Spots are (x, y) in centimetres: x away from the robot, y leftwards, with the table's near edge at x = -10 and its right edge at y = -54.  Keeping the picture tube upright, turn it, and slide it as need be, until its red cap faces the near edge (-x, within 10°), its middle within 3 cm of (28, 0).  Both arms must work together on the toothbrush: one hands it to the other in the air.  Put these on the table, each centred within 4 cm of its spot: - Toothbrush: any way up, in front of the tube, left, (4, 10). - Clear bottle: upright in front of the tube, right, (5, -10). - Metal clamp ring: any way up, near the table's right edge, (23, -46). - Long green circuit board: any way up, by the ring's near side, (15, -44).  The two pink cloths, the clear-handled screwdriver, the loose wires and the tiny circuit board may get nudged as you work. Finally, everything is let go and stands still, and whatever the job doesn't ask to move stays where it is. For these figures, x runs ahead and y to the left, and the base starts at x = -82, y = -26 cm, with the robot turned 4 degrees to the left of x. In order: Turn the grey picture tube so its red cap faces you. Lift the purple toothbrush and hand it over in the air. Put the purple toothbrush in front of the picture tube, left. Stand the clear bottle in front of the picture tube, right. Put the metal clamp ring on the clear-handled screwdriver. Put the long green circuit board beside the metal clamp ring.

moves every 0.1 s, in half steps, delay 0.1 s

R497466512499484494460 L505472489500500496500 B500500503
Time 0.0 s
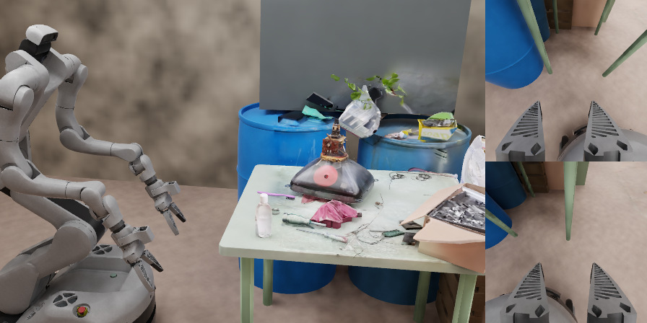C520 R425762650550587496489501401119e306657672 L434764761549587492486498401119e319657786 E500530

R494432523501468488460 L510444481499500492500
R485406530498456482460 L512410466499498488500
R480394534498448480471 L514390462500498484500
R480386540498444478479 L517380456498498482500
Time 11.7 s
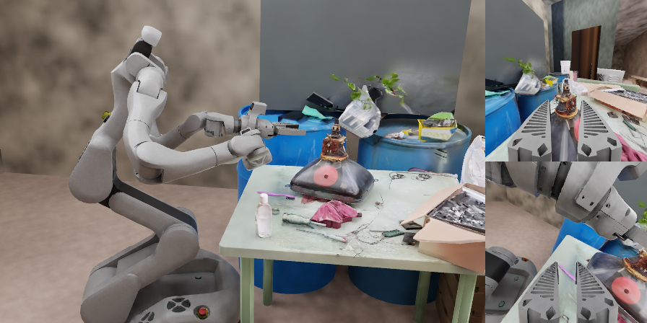C520 R520661700507551585592463514045e436629590 L562635722597513521521501402075e417657747 E500530

B522499506
B522499506
B522499506
B522499506
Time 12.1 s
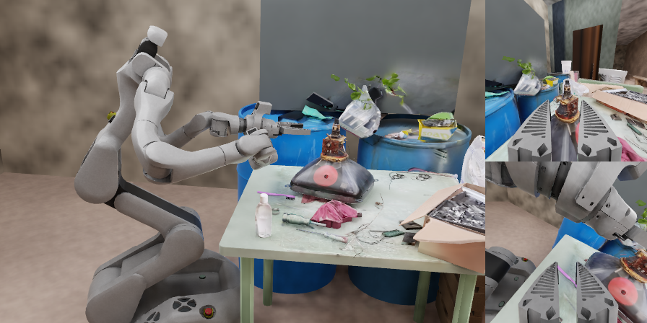C520 R525661702506551586592463516045e443629591 L567635724597513522522501403075e422657747 E500530

B517500504
B512500503
B507501502
hold
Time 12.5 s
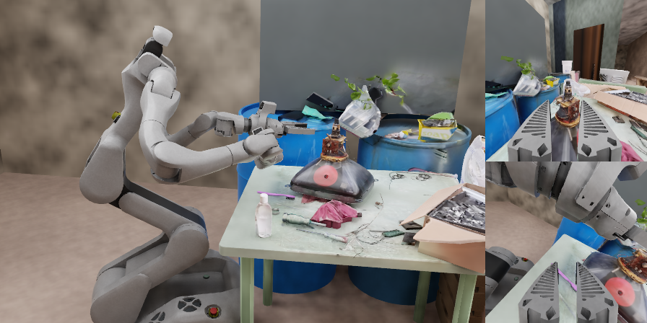C520 R529661703505551586592463516045e448629591 L571635725597513523523501403075e425657747 E500530

hold
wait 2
L530504505
L559508510
L585508510498502500500
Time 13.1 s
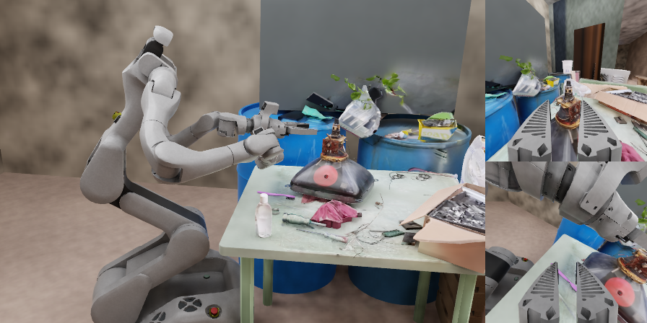C520 R530661703505551586592463516045e448629591 L574636727596513524524501403075e429657748 E500530

L598506508e586490522
L594504509500504500500e588488531
L589500515
L565500511
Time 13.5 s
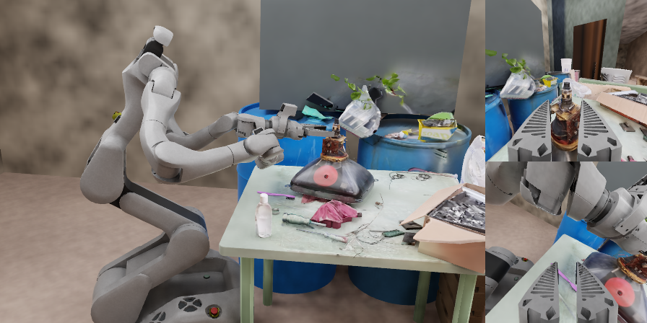C520 R530661703505551586592463517045e448629591 L592638729597514522522501403075e442655750 E500530

L546500504
L524500502e527494519
L508498499e515496519
L502496502
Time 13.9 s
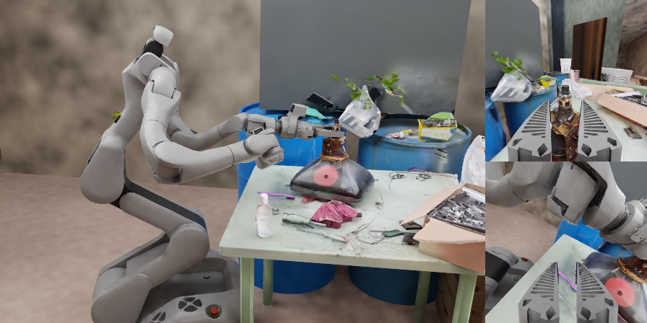C520 R530661703505551586592463517045e448629591 L600639730597513522522500402075e450653753 E500530

hold
hold
hold
hold
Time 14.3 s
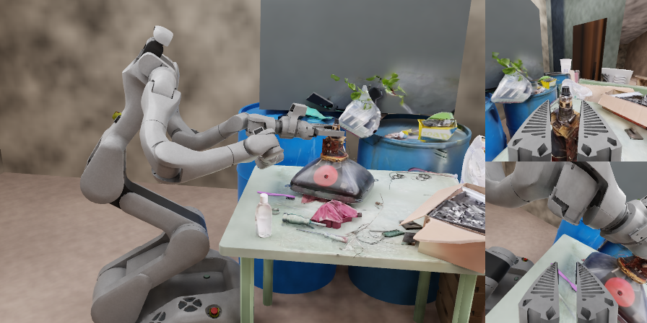C520 R530661703505551586592463517045e448629591 L600638730597513522522501402075e450653754 E500530

hold
hold
L500502500500500500460
L500500500500500500460
L500500500500500500460
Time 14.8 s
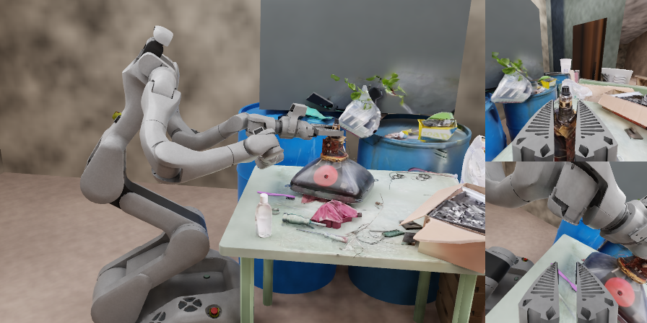C520 R530661703505551586592463517045e448629591 L600638730597513522522501402045e450653754 E500530

L500500500500500500466
L500500500500500500466
L500500500500500500466
hold
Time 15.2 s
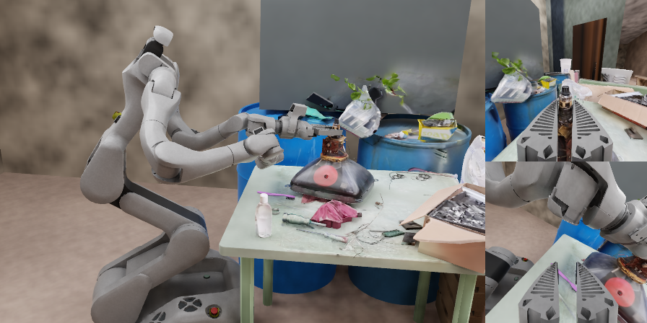C520 R530661703505551586592463517045e448629591 L600638730597513522522501402035e450653755 E500530

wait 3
L502500500500514500490
L504500501500528500490
L502500500500536500490
L502500500500540500490
L500500500500542498490
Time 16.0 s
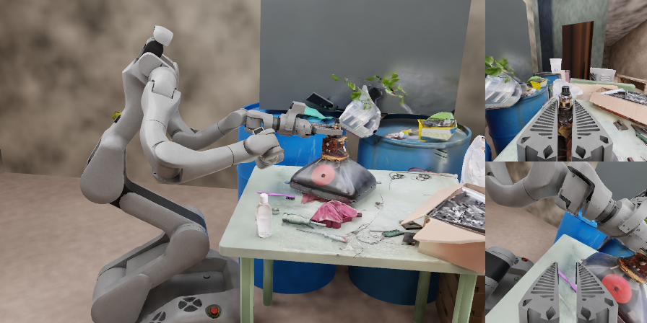C520 R530661703505551586592463517045e448629591 L601638730599513502502500400035e448654766 E500530

L500500500502542498490
L500502502502542500490
L501500504502542500490
L503500505502540498490
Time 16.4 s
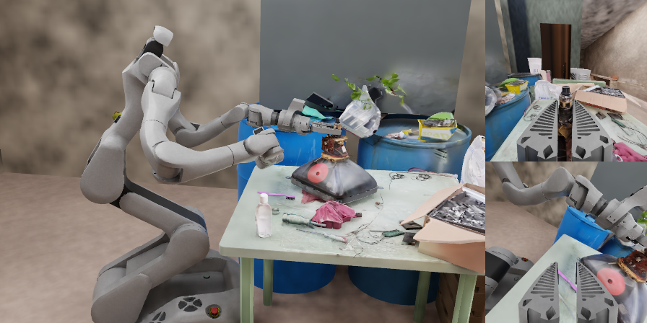C520 R530661703505551586592463517045e448629591 L602638730595513473472499404034e446651784 E500530

L503502505502540498490
L503502507502540498490
L504502511502540500490
L506502513502540500490
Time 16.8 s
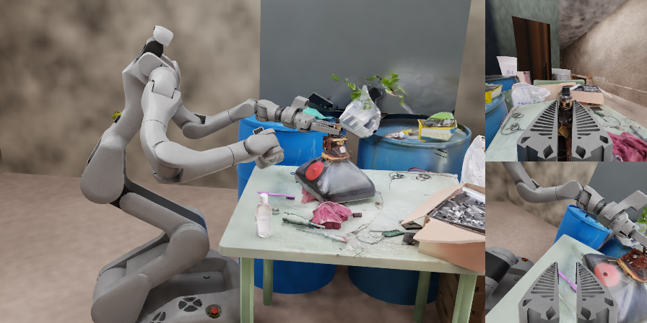C520 R530661703505551586592463517045e448629591 L602638728583512445445499416034e450643799 E500530

L506500515502540500490
L506500515502538498490
L508500513502538498490
L508500513502534500490
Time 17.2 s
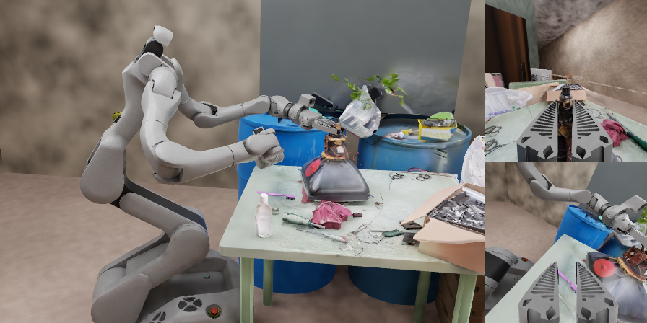C520 R530661703505551586592463517045e448629591 L601638728563511423423500436034e461632806 E500530

L510500516504530501490
L510500512502516498490
L511500508
L507500505
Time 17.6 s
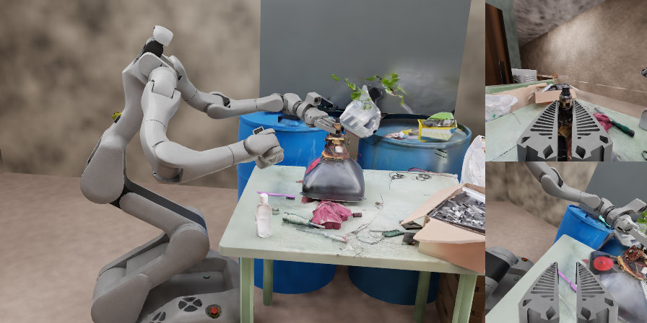C520 R530661703505551586592463517045e448629591 L601638729549512413413500451034e472622806 E500530

L505502505
L506502503
L506502503
L504502503
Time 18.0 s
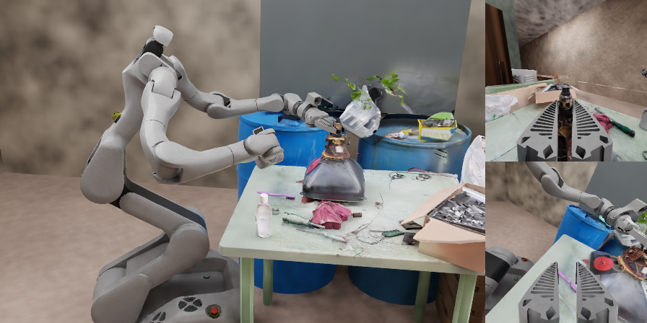C520 R530661703505551586592463517045e448629591 L602638729549512413413500451034e473622806 E500530

L504502503
L506502503
L505502505
L503502505
L504502503
L504502503
L503502505502498500538
L504502503502498500538
L504500503502498500534
L498502500500500500508
hold
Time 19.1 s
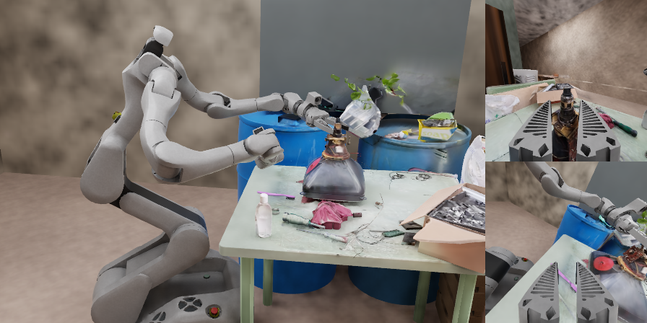C520 R530661703505551586592463517045e448629591 L602638730550512414413501450069e473622806 E500530

hold
hold
L483496528
L466492555
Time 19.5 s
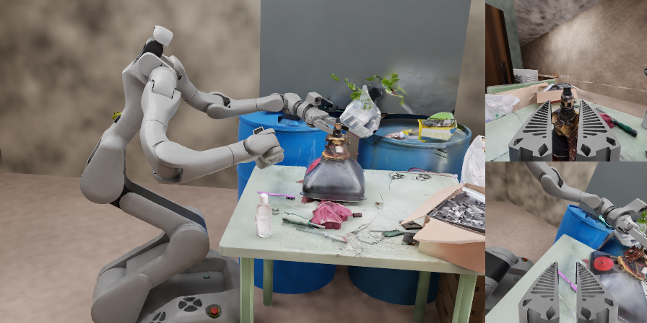C520 R530661703505551586592463517045e448629591 L602638731550512414413501450070e471622807 E500530

L446494582502498502500
L430498594
L412532556507492509481
L402560514512486514481e376516550
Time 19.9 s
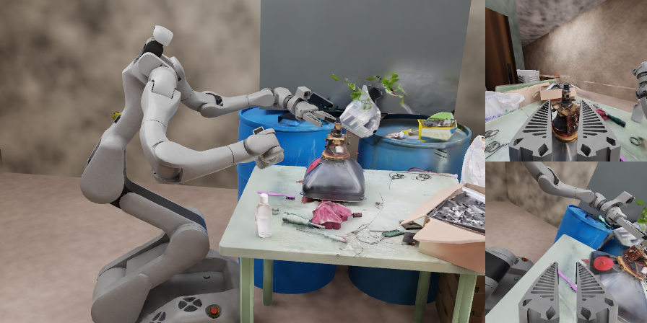C520 R530661703505551586592463517045e448629591 L591635746551513415414501448065e459623814 E500530

L384588477517484521492e364516540
L379596472519482521500
L373600459517482521500
L371602456516482523500
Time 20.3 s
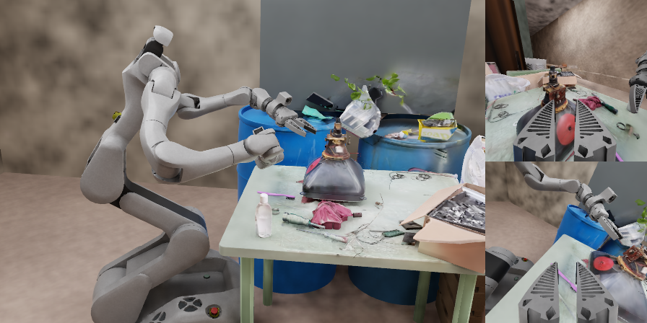C520 R530661703505551586592463517045e448629591 L572648745560528425422499437051e435626821 E500530

L371600456516482523500
L371596456516482523500
L371592456514482523500
L373588457515482521500
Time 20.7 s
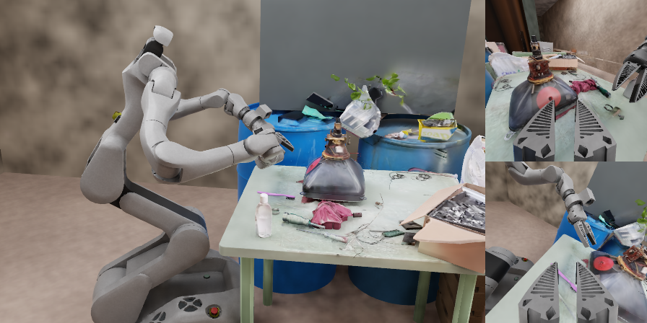C520 R530661703505551586592463517045e448629591 L549666738566545439433498426051e414628820 E500530

L377584457515482521500
L377584459515482521500
L394570466513484516500
L412558471512486514500
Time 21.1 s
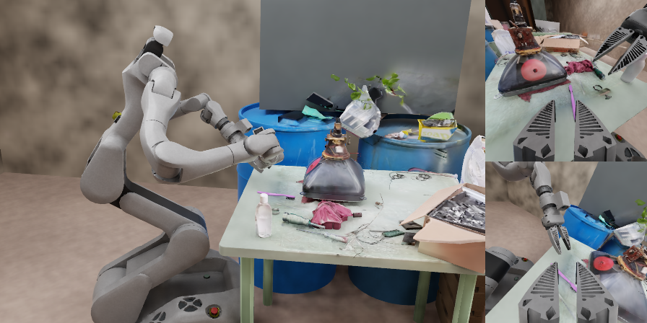C520 R530661703505551586592463517045e448629591 L526682731566559454443499418051e400632814 E500530

L452530484505492507500
L483508493
hold
hold
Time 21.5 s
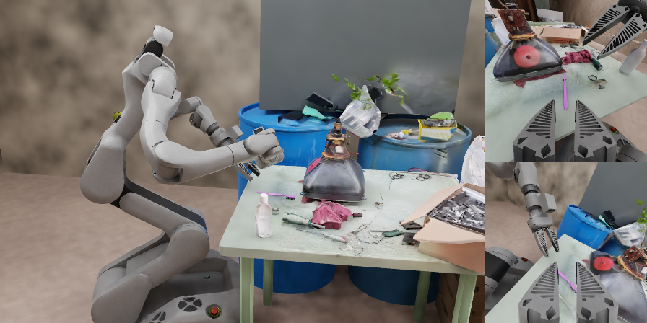C520 R530661703505551586592463517045e448629591 L517687728565564459447500415051e395634810 E500530

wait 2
L524514490
L548530478
L567536473
L573538474
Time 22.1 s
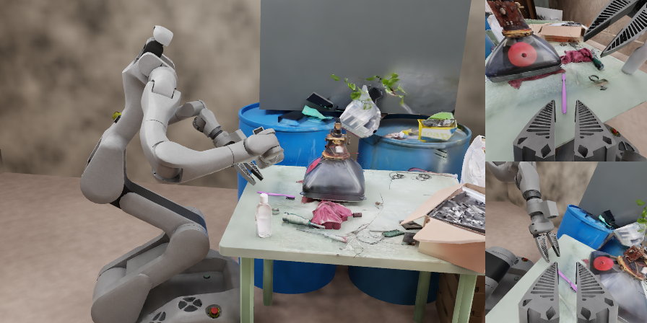C520 R530661703505551586592463517045e448629591 L522692725565564459447499415051e401637809 E500530

L558536479
L545532487
L524522492
L511514496
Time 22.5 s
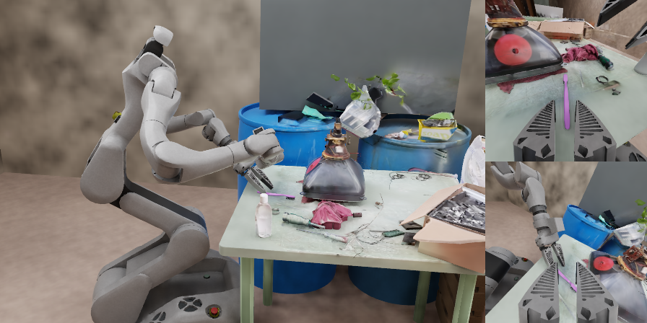C520 R530661703505551586592463517045e448629591 L531700721565564460448500415051e410643806 E500530

L503506494
L501502496e512498504
L499500496e512498504
hold
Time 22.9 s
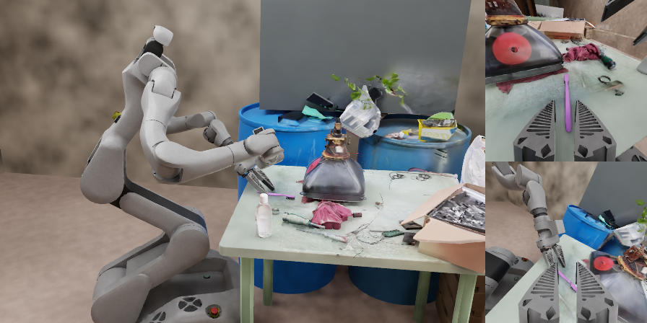C520 R530661703505551586592463517045e448629591 L532701721566564460448500415051e412643806 E500530

L499500496
L499500494
L499500496
hold
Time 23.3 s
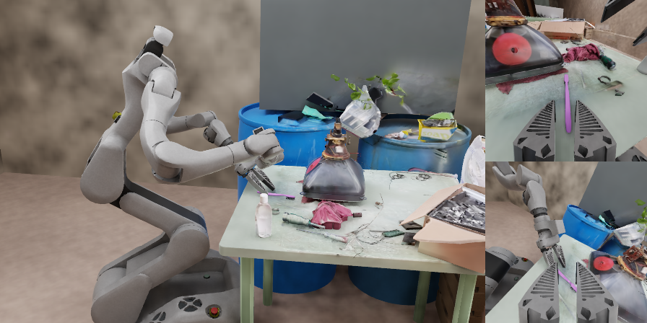C520 R530661703505551586592463517045e448629591 L532701721566564460448500415051e412642807 E500530

hold
hold
hold
L500502500502500502460
L500502500502500502460
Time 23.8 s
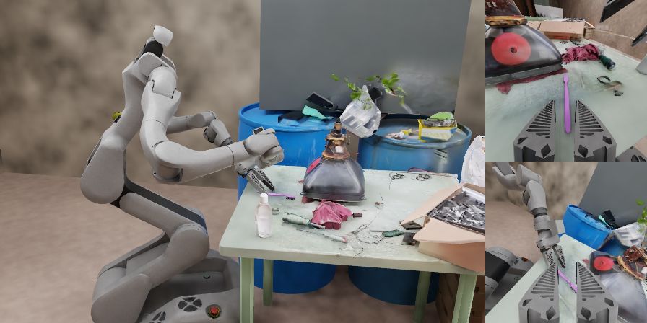C520 R530661703505551586592463517045e448629591 L532701721565564460447500415042e412642807 E500530

L500498498500500500467
L498498498500500500493
L498500500500500500494
L500502500500500500494
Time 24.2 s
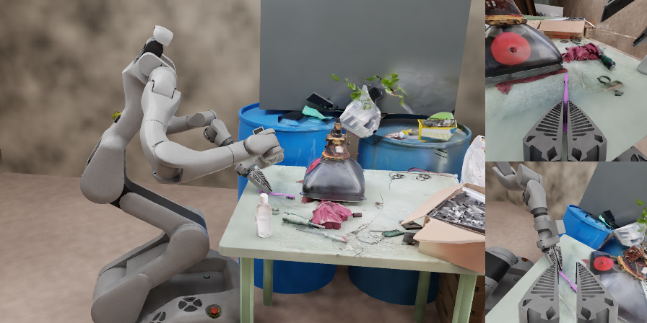C520 R530661703505551586592463517045e448629591 L532701721565564460448500415006e413643806 E500530

L500502500500500500494
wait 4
L500472502
L499444504500502498494
L497432518507520493494
Re508480489 L493438531512534488494
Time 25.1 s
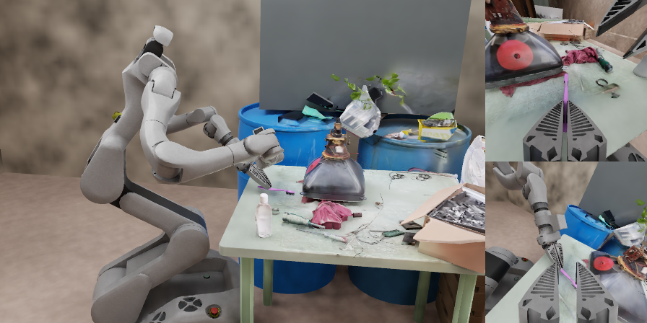C520 R530661703505551586592463517045e448628591 L532694721565564458445501416006e413640809 E500530

Re508478487 L490446549519544485494
R498504500 L486452550519550483494
L483458554521552483494
L481468556523552484494
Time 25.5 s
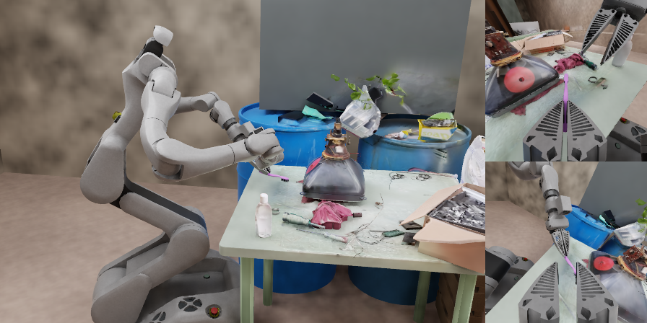C520 R530661703505552585591463517045e449626590 L531682730557562446423516438006e415619825 E500530

R502502525500498502500 L479472553521550485494
R504504549500496502500 L479476551521550485494
R513496555498494498500 L483484542516540488494e495478505
R515492553499494496500 L488488533512528492494e492510499
